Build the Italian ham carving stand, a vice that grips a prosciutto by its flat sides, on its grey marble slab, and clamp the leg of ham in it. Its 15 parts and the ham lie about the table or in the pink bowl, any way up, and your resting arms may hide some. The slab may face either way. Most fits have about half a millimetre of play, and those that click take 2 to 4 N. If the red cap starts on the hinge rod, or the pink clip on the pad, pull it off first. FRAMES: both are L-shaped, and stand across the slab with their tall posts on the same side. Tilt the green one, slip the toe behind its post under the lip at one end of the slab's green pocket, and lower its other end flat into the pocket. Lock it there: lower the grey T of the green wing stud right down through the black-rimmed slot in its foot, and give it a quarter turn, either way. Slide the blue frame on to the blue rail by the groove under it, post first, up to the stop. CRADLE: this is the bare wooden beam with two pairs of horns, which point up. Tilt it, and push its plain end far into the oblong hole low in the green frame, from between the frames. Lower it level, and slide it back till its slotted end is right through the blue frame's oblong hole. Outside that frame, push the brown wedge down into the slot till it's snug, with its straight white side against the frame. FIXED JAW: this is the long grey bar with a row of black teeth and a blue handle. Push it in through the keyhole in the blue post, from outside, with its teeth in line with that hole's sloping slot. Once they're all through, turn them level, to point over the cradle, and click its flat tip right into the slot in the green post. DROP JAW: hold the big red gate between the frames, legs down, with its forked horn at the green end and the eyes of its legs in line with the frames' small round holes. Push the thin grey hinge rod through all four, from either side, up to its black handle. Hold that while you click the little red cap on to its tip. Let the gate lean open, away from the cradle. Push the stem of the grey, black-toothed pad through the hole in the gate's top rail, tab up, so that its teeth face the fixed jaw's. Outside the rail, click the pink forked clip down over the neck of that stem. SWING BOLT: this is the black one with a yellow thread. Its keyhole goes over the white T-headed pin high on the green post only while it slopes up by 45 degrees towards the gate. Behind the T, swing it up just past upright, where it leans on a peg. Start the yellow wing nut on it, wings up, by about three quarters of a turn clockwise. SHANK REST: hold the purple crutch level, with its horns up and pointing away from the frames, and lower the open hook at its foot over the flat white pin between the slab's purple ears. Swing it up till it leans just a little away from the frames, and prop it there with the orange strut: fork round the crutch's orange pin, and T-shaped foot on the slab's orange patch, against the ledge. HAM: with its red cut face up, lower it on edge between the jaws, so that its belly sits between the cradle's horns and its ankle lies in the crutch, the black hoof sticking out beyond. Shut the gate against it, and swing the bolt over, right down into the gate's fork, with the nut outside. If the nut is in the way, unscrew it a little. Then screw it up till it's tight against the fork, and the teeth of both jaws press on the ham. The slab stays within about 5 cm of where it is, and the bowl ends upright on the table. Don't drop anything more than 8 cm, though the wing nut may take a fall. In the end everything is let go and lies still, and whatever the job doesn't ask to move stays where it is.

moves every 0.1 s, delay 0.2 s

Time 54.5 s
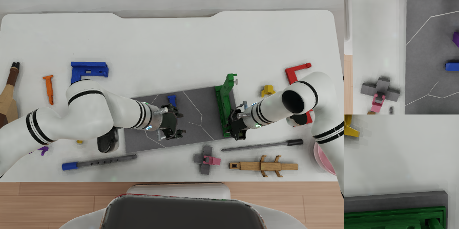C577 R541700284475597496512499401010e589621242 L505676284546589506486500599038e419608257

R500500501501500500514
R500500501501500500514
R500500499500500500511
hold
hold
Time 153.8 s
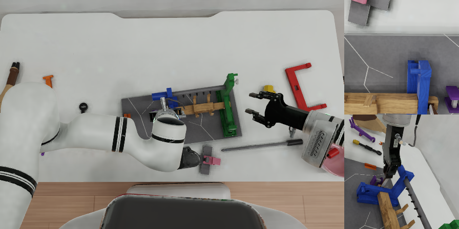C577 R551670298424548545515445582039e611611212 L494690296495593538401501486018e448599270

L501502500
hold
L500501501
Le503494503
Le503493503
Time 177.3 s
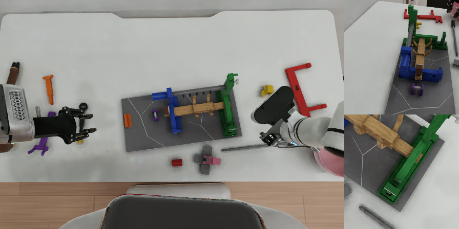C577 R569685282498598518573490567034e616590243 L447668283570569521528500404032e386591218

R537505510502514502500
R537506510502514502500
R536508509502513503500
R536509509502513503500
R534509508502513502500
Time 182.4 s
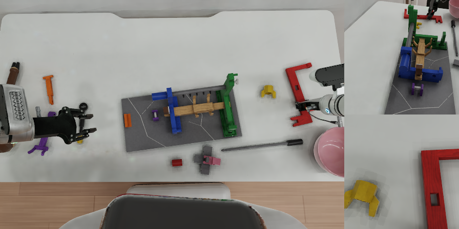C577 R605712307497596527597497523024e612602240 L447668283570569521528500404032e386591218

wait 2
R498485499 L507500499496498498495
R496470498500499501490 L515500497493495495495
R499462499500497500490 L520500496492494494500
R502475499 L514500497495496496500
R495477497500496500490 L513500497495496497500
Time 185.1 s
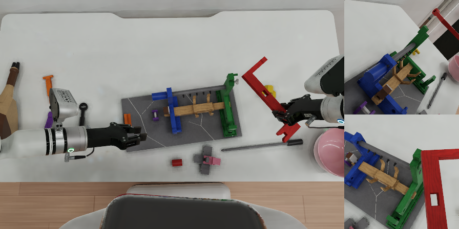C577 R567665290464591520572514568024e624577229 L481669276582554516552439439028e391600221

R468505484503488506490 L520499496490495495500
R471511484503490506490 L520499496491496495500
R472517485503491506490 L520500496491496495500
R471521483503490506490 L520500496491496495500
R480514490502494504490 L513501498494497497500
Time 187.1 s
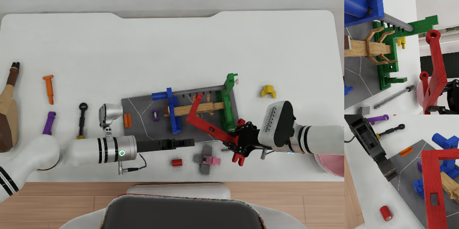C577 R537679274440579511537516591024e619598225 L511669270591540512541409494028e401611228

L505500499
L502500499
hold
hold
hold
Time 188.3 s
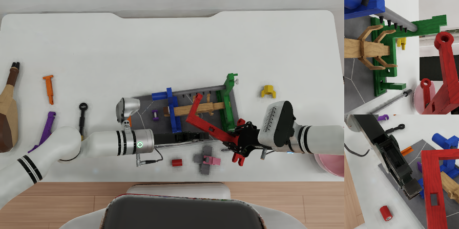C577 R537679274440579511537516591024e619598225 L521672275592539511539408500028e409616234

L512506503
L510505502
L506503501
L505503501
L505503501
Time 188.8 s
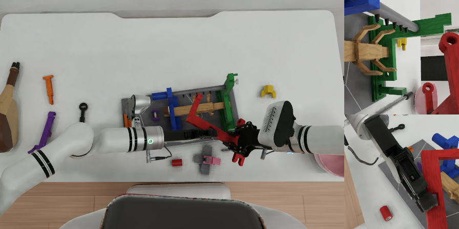C577 R537679274440579511537516591024e619598225 L526674277591539510539408500028e413618237

L505503501
L505503500
L506504500
L505503500
L502502500
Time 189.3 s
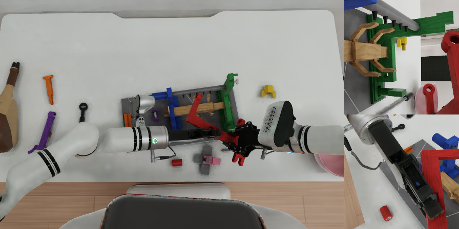C577 R537679274440579511537516591024e619598225 L529675277591539510539408500028e416619238

hold
hold
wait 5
L500500500500500500473
L500500500500500500473
L500500500500500500485
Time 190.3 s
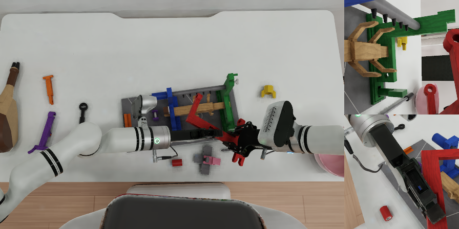C577 R537679274440579511537516591024e619598225 L530676277591539510540408500022e417619239

L500500500500500500490
L500500500500500500490
L500500500499500500490
hold
hold
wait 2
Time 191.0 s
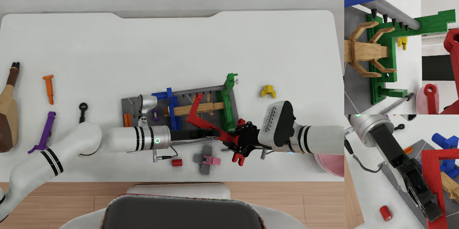C577 R537679274440579511537516591024e619598225 L530676277591540510540408500012e417619239

R500499500500500500514
R500499500500500500508
R501500500500500500506
hold
hold
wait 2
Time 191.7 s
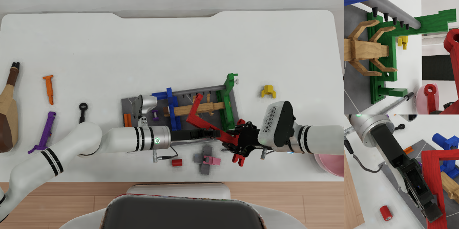C577 R537679274439579511537516592032e619597225 L530676277591540510540408500012e417619239

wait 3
R505494499
R510487498
R513484497
R513484496
R513484496
R514484496
R509491497
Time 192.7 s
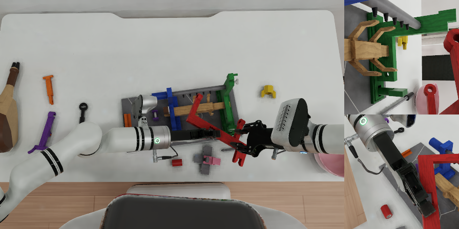C577 R542672274439579511537516591032e621592223 L530676277591540510540408500012e417619239

R503498497
R500500498
hold
hold
hold
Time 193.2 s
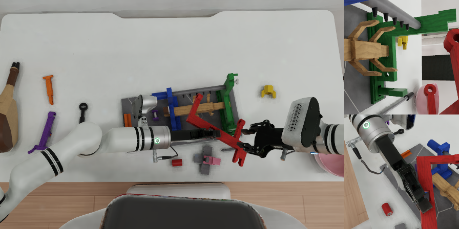C577 R544669273439579511537516591032e623588221 L530676277591540510540408500012e417619239

R506478498
R512455497
R510467498
R505491497
R501501497
R499500500
hold
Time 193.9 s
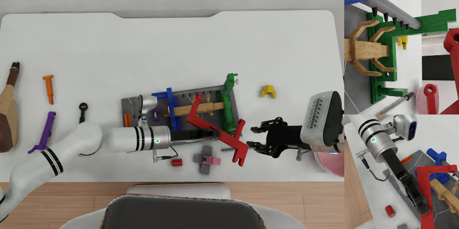C577 R548658273440579511537515591032e625580219 L530676277591540510540408500012e417619239

L499499502494496500490
L499498504487492500490
L499497505485492500490
L498497505485492500490
L498497506485491500490
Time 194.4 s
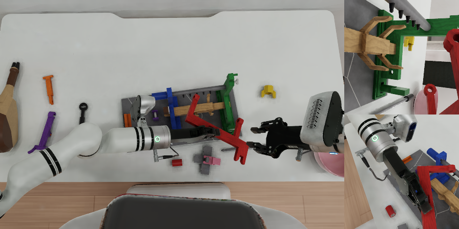C577 R548658272440579511537516591032e625580219 L530676278591541511539409515012e415618240

L498497505484491500490
L499497505485491500490
L498497505485491500490
L498497505485491499490
L498497506485491499490
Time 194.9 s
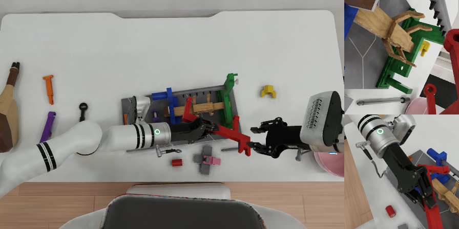C577 R547658272439579511537516591032e625580219 L529675280589544514533418547012e414613246

L499497505485490499490
L499496504485490500490
L499497504485491499490
L498497506486491499490
L498498506485490499490
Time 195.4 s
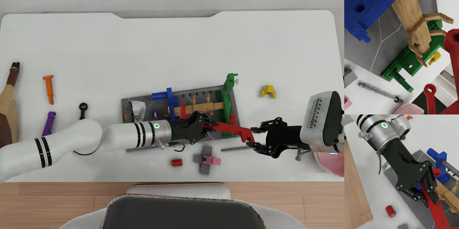C577 R547658272439579511537516591032e625580219 L528674282587547516521435573012e413608251

L498497505485490499490
L499497504485490499490
L499497504486489499490
L499497504486489499490
L498497504485490498490
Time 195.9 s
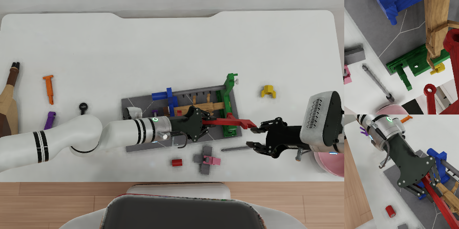C577 R547658272440579511537516591032e625580219 L527673285585550519504458591012e413604255

L498503504490493499490
L499508502495496500490
L500510501496497500490
L500509499496498499490
L500509499497498499490
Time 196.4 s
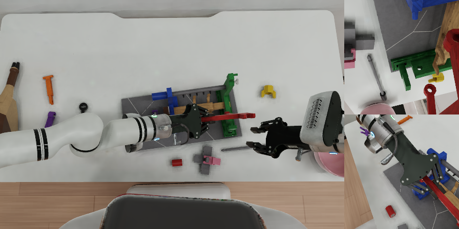C577 R547658272440579511537516591032e625580219 L526673287583552521491474596012e413602257

L500508500497498499490
L501507500497498499490
L501505500
hold
hold
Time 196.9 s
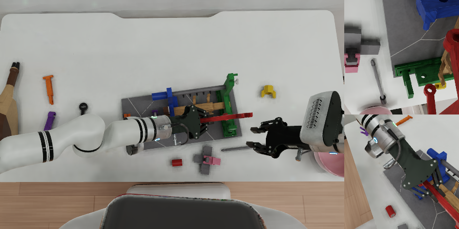C577 R547658272440579511537516591032e625580219 L526678287582552521488479597012e415605256

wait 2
L500503501500499501506
L500507501
L502509500
L503509499
L502508499500501498500
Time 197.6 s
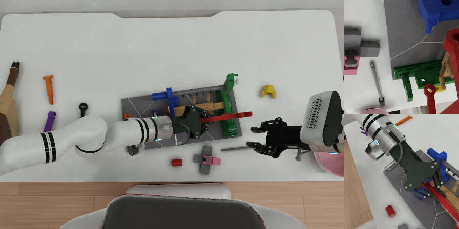C577 R547658272440579511537516591032e625580219 L526679288582553522487480597012e415606255

L500508499
L499506499
L500505499500500498500
L499506500
L499507499
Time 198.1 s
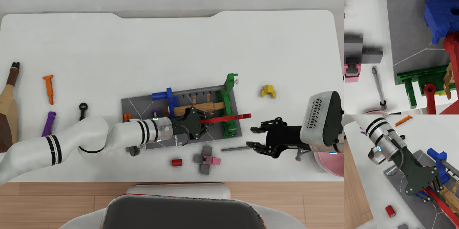C577 R547658272440579511537516591032e625580219 L527683288583551522487480597012e417610252

L500505498
L500506499
L499506500501500499500
L500503500
hold
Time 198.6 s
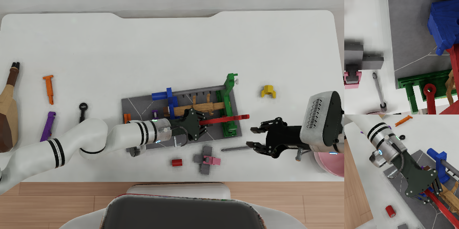C577 R547658272440579511537516591032e625580219 L526686287584550522487480597012e418613250

hold
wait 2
R514508500501496494500
R527516501503493489500
R528516502503494489500
R527516502502494489500
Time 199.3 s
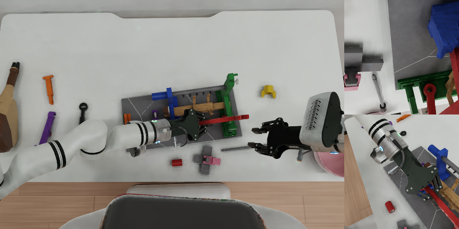C577 R550660272443581510535513593032e625580220 L526686287584549522486479597012e418614248

R531518502502492487500
R528516503502493489500
R527515503502493489500
R531518502501492488500
R528515502501492489500
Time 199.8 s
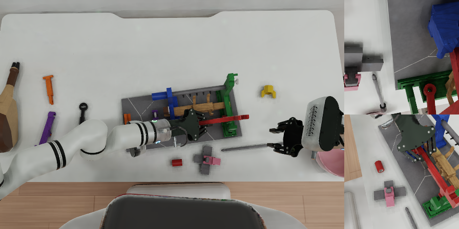C577 R564668273459591508524503597032e625578223 L526686287584549522486479597012e418614248

R527515503501492489500
R529517502501491488500
R526516502500493490500
R526516502500493490500
R527516503500492490500
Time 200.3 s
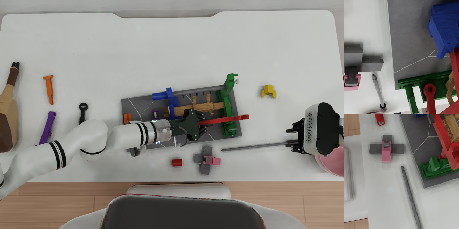C577 R579676274477597505510498599032e624578228 L526686287584549522486479597012e418614248

R525515502499492490500
R513508502499496495500
R510507501499496496500
R512508500499496495500
R512508500500496495500
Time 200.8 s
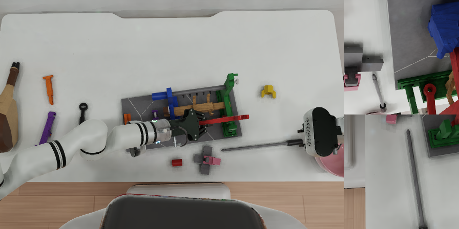C577 R590683275491600502498498600032e623580232 L526686287584549522486479597012e418614248

R509506501500497496500
R508505501500498497500
R507504501500498498500
R507504500499498498500
R506505501499498498500
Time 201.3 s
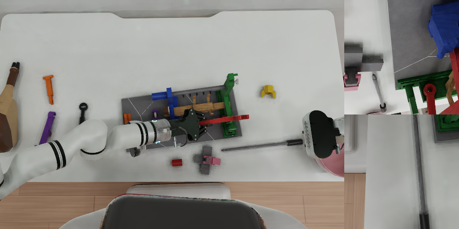C577 R595686275498600501492498600032e622581233 L526686287584549522486479597012e418614248

R506505501500498497500
R504503500
hold
hold
hold
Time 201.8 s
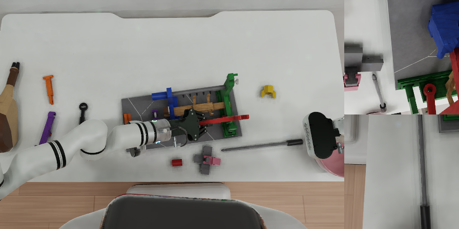C577 R598687276502600501490499599032e622583234 L526686287584549522486479597012e418614248

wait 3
R497514500500500500494
R494529500500500501494
R492536499
R494533499
R496523498
R498519498
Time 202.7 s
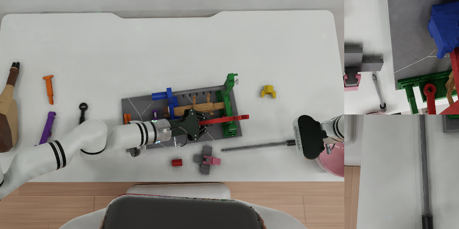C577 R595698276501600501489499599026e620589235 L526686287584549522486479597012e418614248

R499518500
R499517499
R499514499
R500511499
R501507499
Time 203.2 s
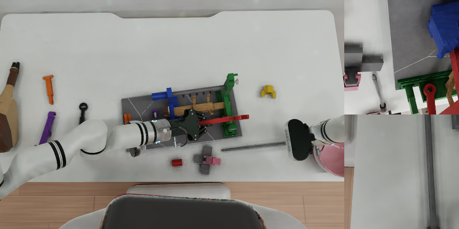C577 R594707276501600501489499599026e617596236 L526686287584549522486479597012e418614248

R501506499
R501507499
R501506499
R501506499
R501507499
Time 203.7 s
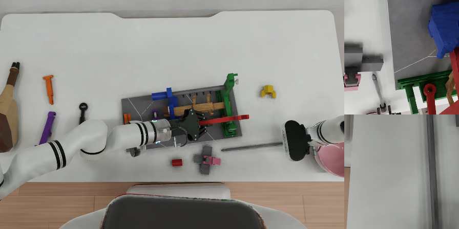C577 R594710276501600501489499599026e615598236 L526686287584549522486479597012e418614248

R501506499
R501504499
R502502499
hold
hold
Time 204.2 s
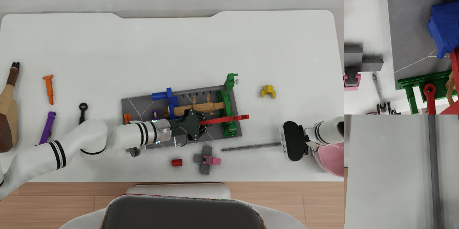C577 R594712276501600501489499599026e615599236 L526686287584549522486479597012e418614248

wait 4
R500500500500500500474
R500500500500500500474
R500500500500500500483
R500500500500500500483
R500500500500500500483
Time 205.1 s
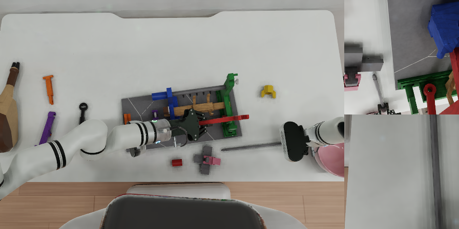C577 R594713275501600501489499599018e615598236 L526686287584549522486479597012e418614248

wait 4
R503478503500499501490
R505456507501498501490
R515448518503496501490
R521451524503494501490
R525467528503495502490
R524482530504495502490
R523490527504496502490
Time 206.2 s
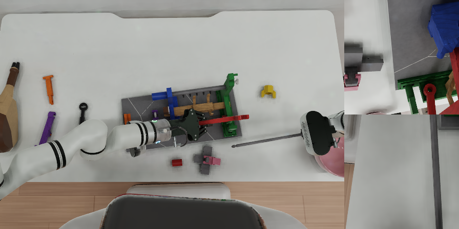C577 R599694282498600503481496598018e620587236 L526686287584549522486479597012e418614248

R514503529507499502490
R508515529509503502490
R501520524508503502490
R501514514505503501490
R495511510504503500490
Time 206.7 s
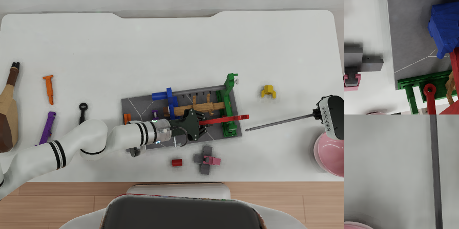C577 R608694296494599514478485596018e619588237 L526686287584549522486479597012e418614248

R491511508504503500490
R488511506503502500490
R490509504503501500490
R492507504503501500490
R493506503
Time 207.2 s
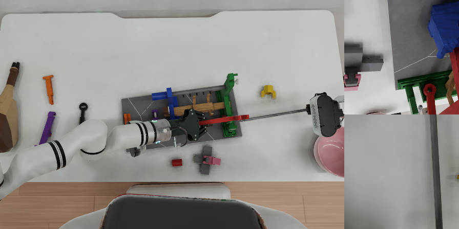C577 R605700300496598521484478596018e618593237 L526686287584549522486479597012e418614248

R493506502501501501490
R493505503502501501490
R495505504
R496504502501500500490
R497502501
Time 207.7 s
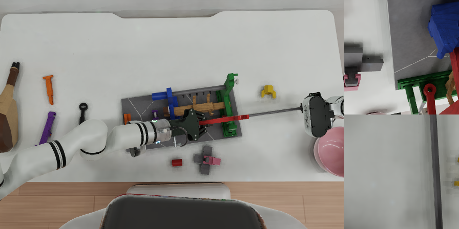C577 R603703302495597525486475596018e617595237 L526686287584549522486479597012e418614248

hold
hold
hold
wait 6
R499501500501501499490
R496501500
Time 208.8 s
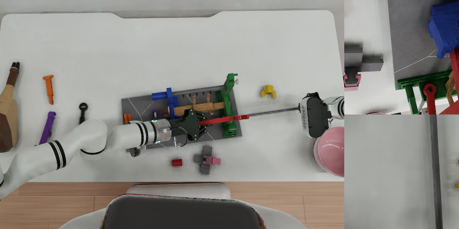C577 R602704302495597525486474596018e616596237 L526686287584549522486479597012e418614248

R494500499
R494499499
R494500499
R493500499
R493500499
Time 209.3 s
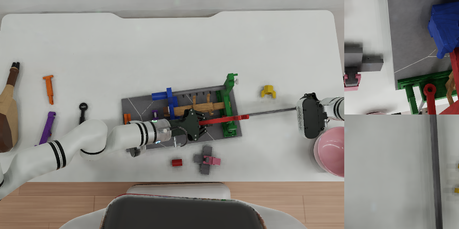C577 R600704302496596526487473595018e616597236 L526686287584549522486479597012e418614248

R492500499
R493500499
R493500500
R493500500
R493500500
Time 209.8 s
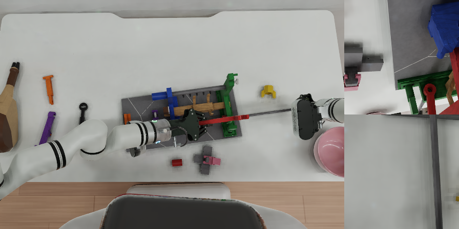C577 R596704301496596526487473596018e616597236 L526686287584549522486479597012e418614248

R492499500
R494499500
hold
hold
hold
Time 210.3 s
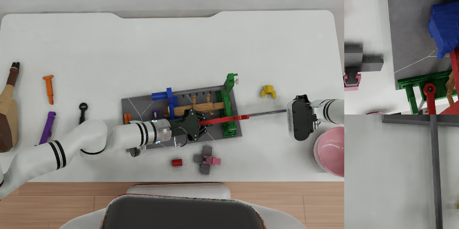C577 R594704301496596526487474596018e615598237 L526686287584549522486479597012e418614248

R489500500500500500506
R479500498
R472500498
R472500498
R473500498
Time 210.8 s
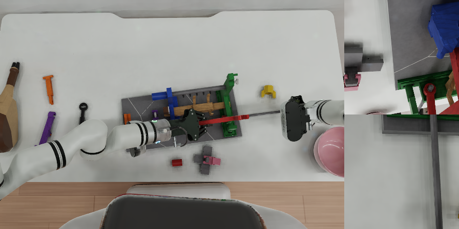C577 R589704300497597526488474596018e614599237 L526687287584549522486479597012e418614248

R472500498
R473499497
R472499497
R483500499
R485500499
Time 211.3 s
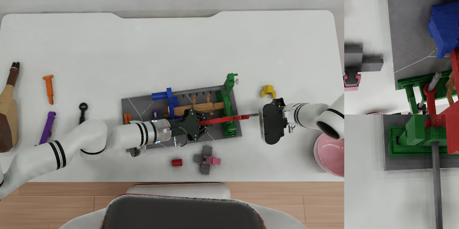C577 R576704298497597526487474596018e611603240 L526687287584549522486479597012e418614248

R486500499
R482500499
R489499500
R492499500
R493499500
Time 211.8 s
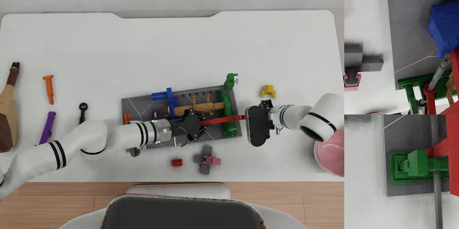C577 R568704297496597526487474596018e608606242 L526687287584549522486479597012e418614248

R491500499
R492500500
R492500500
R492499500
R493499500
